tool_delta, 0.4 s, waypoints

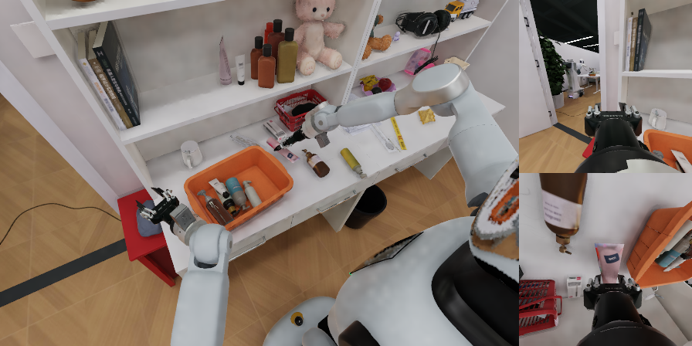R 90 814 776, -57 79 23, -64 -25 -73, 50. L -352 630 401, -78 18 60, 61 0 80, 56. Camera 895, 0 79 61, 100 0 0

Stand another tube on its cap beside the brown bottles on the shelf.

R482516441468481559459 L500500500500500500501
